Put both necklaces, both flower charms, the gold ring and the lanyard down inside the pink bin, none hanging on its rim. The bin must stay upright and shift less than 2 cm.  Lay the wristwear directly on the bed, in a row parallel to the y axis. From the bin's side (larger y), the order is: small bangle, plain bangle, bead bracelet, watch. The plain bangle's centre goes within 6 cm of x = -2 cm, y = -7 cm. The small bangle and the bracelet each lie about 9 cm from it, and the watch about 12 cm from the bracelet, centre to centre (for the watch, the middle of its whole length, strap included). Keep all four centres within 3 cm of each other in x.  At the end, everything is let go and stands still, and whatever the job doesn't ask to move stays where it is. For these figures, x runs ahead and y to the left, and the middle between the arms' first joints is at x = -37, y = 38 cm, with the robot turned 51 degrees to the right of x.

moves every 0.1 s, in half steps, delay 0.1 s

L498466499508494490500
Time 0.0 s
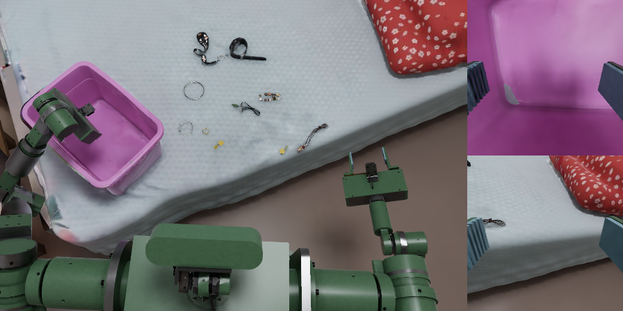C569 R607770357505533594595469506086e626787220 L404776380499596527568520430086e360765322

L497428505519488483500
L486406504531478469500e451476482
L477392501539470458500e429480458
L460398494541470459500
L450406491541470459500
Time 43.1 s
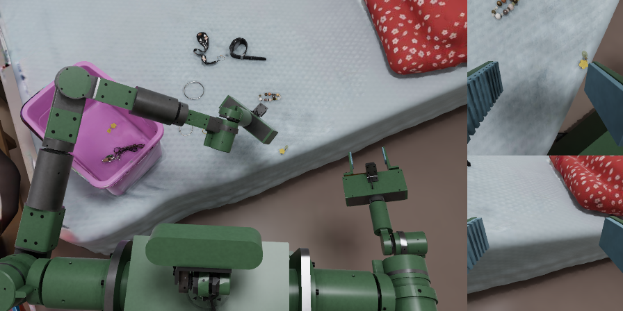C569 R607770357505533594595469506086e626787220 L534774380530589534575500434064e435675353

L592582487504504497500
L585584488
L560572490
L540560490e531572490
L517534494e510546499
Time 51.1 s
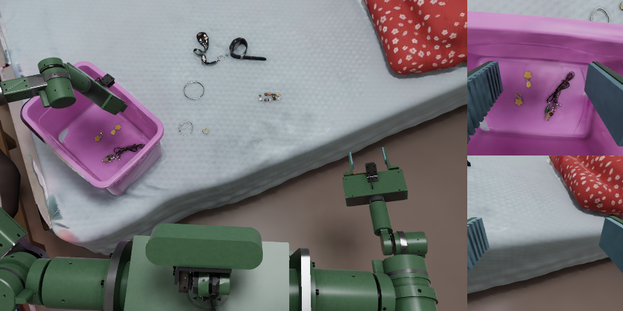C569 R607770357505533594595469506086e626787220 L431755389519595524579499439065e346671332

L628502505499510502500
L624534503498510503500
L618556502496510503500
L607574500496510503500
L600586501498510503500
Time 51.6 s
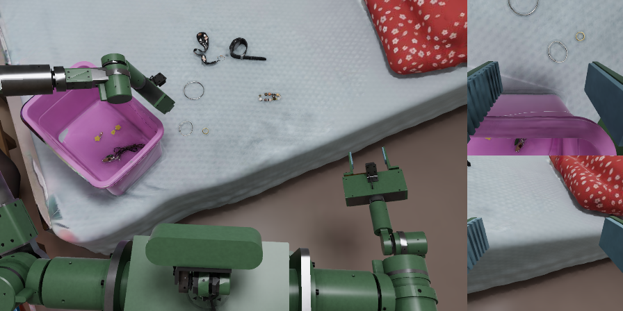C569 R607770357505533594595469506086e626787220 L463760391520596521573500432065e374666348

L590598500496508503500
L582604500497508501500
L572606499499506502500e587554528
L564606497499504502500e584554522
L543586497
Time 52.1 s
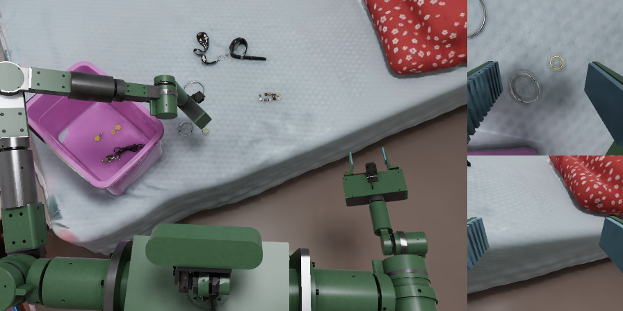C569 R607770357505533594595469506086e626787220 L486786392519596518568500427065e398679358

L524566497
L511534497
L504510497
hold
hold
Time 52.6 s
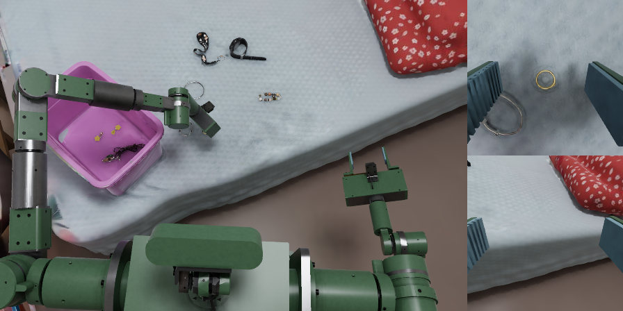C569 R607770357505533594595469506086e626787220 L490798392519597517568500427065e406687360

hold
L499522497500500500486
L498544495500500500486
L498544495497500501495
L499536497
L501522498
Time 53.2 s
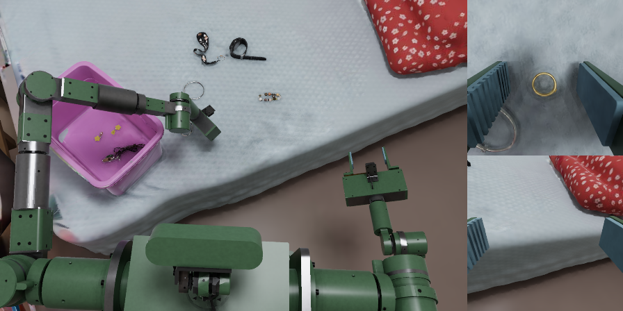C569 R607770357505533594595469506086e626787220 L490805392519597517568500427052e407691361

L501512498
L500504500
hold
hold
hold
L500500500500500500460
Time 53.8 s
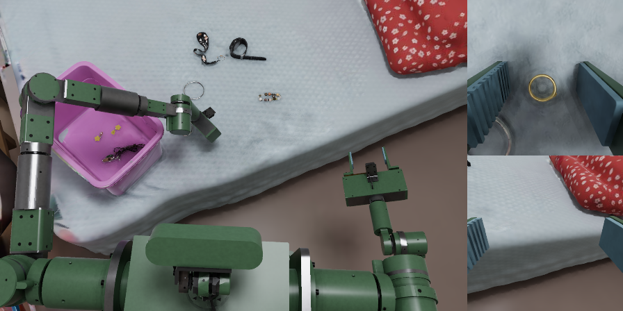C569 R607770357505533594595469506086e626787220 L490807391519597517568499427052e408693361

L500500500500500500460
L500500500500500500466
L500500500500500500481
L500500500500500500481
L500500500500500500481
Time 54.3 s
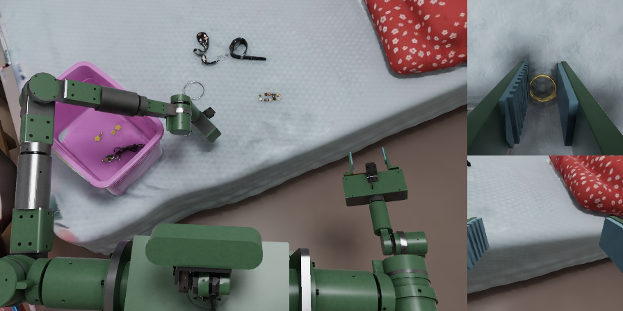C569 R607770357505533594595469506086e626787220 L490807391519597517568499427020e407692361

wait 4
L497470501
L494442499
L485408498
L476384498499500502490
L466378499498500503490
L460378498497498505490
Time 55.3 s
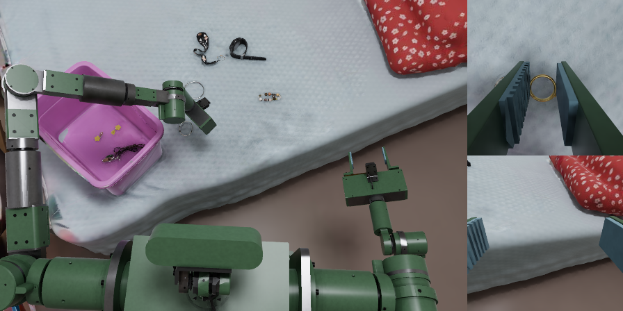C569 R607770357505533594595469506086e626787220 L486787390518597515568499427020e401680359

L449384497495498504490
L438388495495500504490
L422402493495498504490
L407416490497498505490
L392444488497500505490e416464458
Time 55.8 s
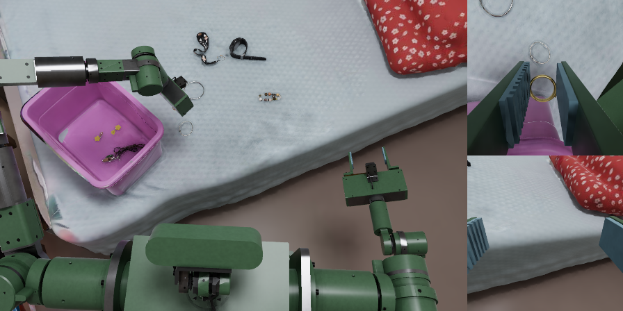C569 R607770357505533594595469506086e626787220 L469758388513599511568499427020e385665351

L381466488495498504490
L377494486494498506490
L378520485494498506490
L384542486494498506490
L389558486495498504490
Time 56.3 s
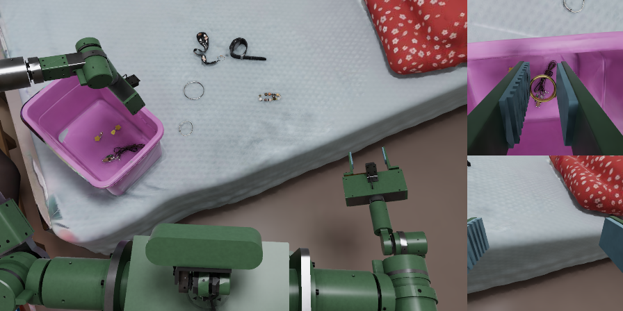C569 R607770357505533594595469506086e626787220 L437755385508599507569500427020e362663341

L398572487495498504490
L404584488494498506490
L416592487495500504490
L422598488495500504490
L431602489495498504490
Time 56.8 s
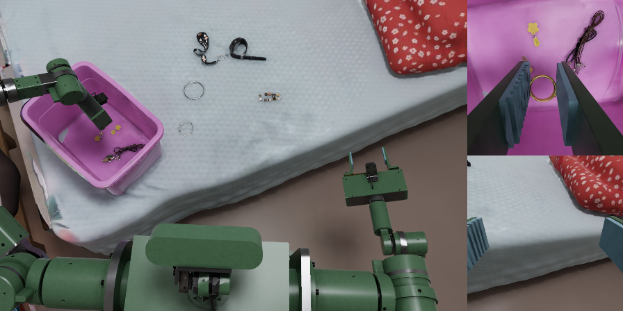C569 R607770357505533594595469506086e626787220 L411776381503600503569500428020e346675335

L440602489496500503490
L455590491
L469578494497498501490e499530506
L484560496e508518511
L492544498
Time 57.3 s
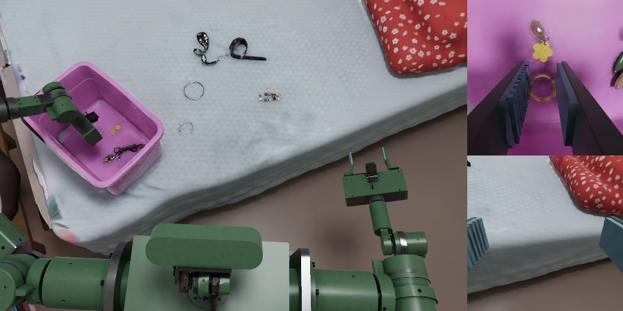C569 R607770357505533594595469506086e626787220 L398800379501600500570499428020e341687334

L497524498
L498506499
hold
hold
L500498500500500500540
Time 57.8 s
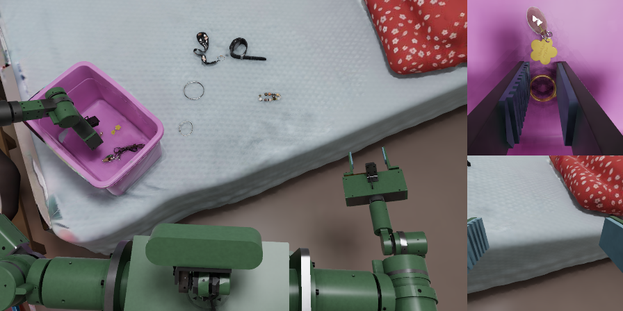C569 R607770357505533594595469506086e626787220 L398805379501600499569499428020e341689335

L500498500500500500540
L504466505500502500540
L508434507502502501536
L520404518507502499518
L529382525511506497500
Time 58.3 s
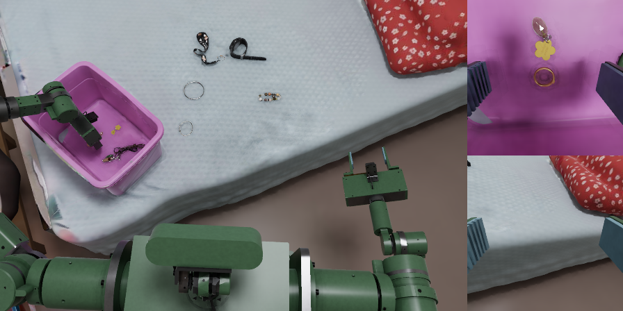C569 R607770357505533594595469506086e626787220 L399796380500600500569500427084e342684334

L538378535514508496500
L547384540514508496500
L559392546514510496500
L567400553516512495500
L578418562518512496500
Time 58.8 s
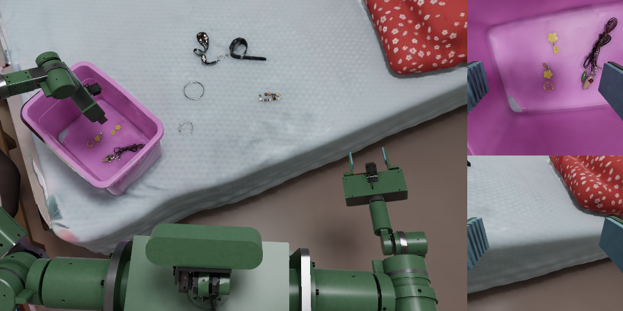C569 R607770357505533594595469506086e626787220 L412766390505599512563507423086e346671333

L587434569518512496500e563456531
L596454574519512495500
L600470576519512495500
L604490576519514495500
L603502578521514496500
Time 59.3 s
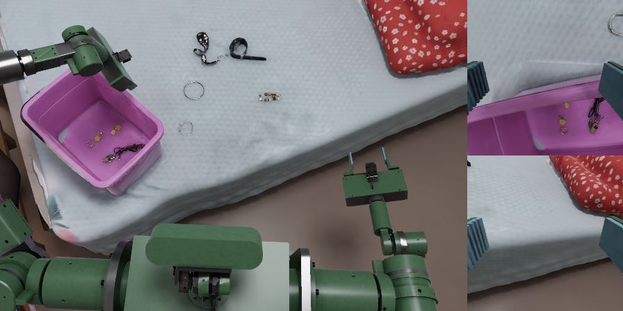C569 R607770357505533594595469506086e626787220 L437751410512595530555519418086e363663341

L602518575521512496500
L602528575519512495500
L599540573516514495500
L595550571518512496500
L593562568518512496500e588546535
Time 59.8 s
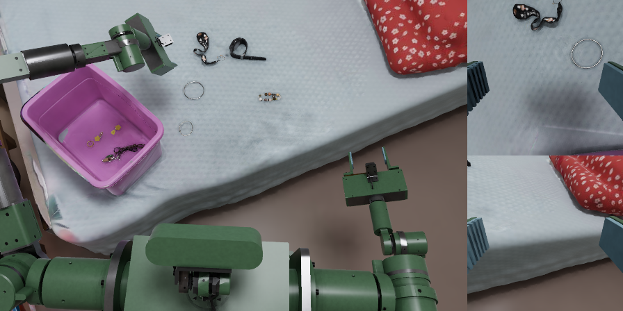C569 R607770357505533594595469506086e626787220 L464757432521587545546532417086e384670353

L590570564515512497500
L587576562514510496500
L584582558512510495500
L576586552510508499500
L570590546510506499500
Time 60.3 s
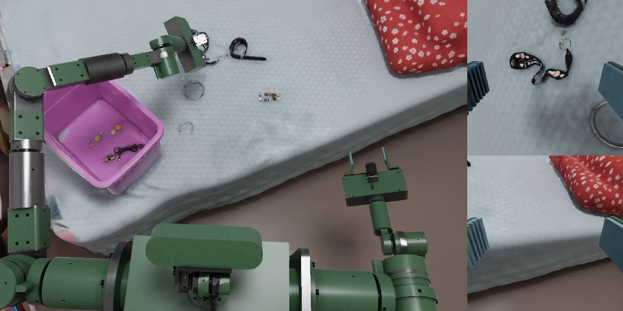C569 R607770357505533594595469506086e626787220 L487776450529579555540542419086e406688360

L551578531505504498500
L532566516
L515536506
L505510498
hold
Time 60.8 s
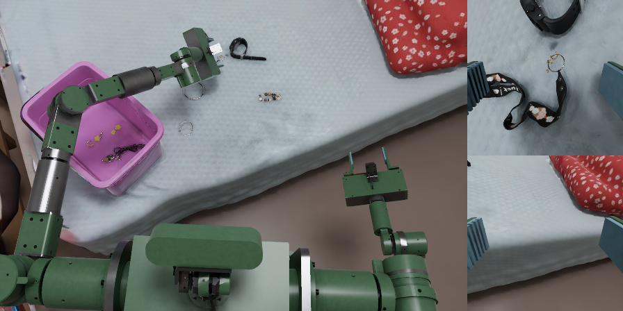C569 R607770357505533594595469506086e626787220 L496793456530577556538544419086e420705361

hold
hold
L500520496500502500460
L500540491500504500460
L498546499500502500460
L495554504500502500472
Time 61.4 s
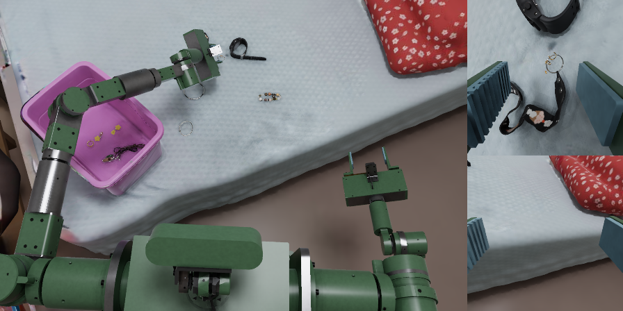C569 R607770357505533594595469506086e626787220 L496796456531576557537545419045e420707360

L495540509500500500486
L496528507498500499495
L499518502
L498510503
L501506503
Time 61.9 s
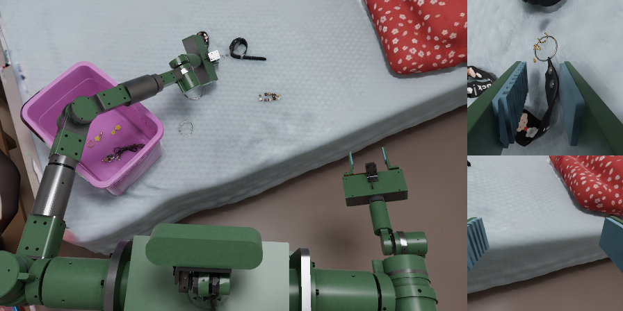C569 R607770357505533594595469506086e626787220 L495804458532577556537545418024e422715359

hold
hold
hold
hold
L498504499500498500476
L498506499500498500476
